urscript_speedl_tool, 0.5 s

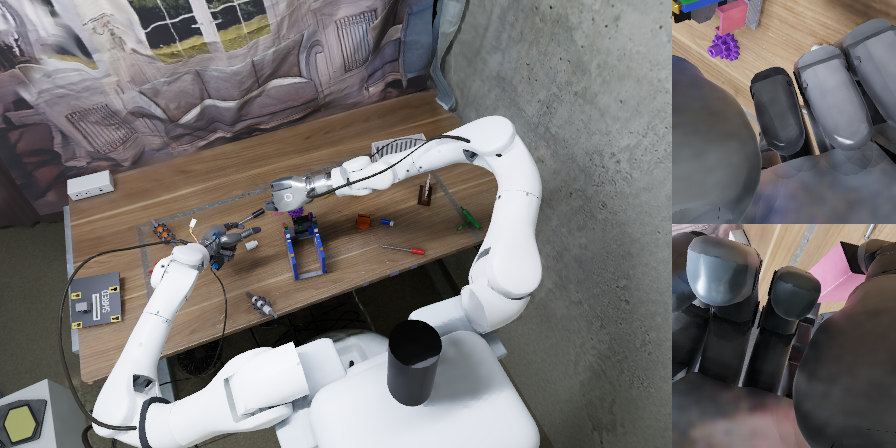R -160 1018 755, -35 70 62, 94 29 21, 31, tips -50 -145 232, -48 -187 232, -8 -128 156, 13 -124 144, 20 -139 139. L -245 1073 672, 82 52 23, -56 66 49, 93, tips -70 123 226, -70 230 222, -16 144 139, 0 148 130, 17 150 127. Camera 1238, 0 83 55, 100 0 0

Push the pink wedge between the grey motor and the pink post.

speedl(in_tool([-0.041, 0.031, 0.058, -0.26, 0.40, -0.28]), a=5) # right
rq_move(255) # right
set_thumb([0.000, 0.000, 0.000]) # right
set_index([0.000, 0.000, 0.000]) # right
set_middle([0.000, 0.000, 0.000]) # right
set_ring([0.000, 0.000, 0.000]) # right
set_little([0.000, 0.000, 0.000]) # right
speedl(in_tool([-0.050, 0.010, 0.013, 0.37, 0.22, -0.35]), a=5) # left
rq_move(0) # left
set_thumb([0.000, 0.000, 0.000]) # left
set_index([0.000, 0.000, 0.000]) # left
set_middle([0.000, 0.000, 0.000]) # left
set_ring([0.000, 0.000, 0.000]) # left
set_little([0.000, 0.000, 0.000]) # left
